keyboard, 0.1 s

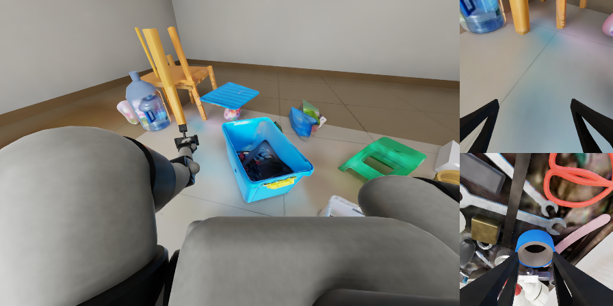R 559 715 142, 10 99 -2, 25 -1 97, 39. L -283 545 657, -24 47 85, 96 0 27, 89. Base. Camera 751, -1 71 70, 100 1 0

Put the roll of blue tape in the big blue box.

R> a4 r2 w1 x39
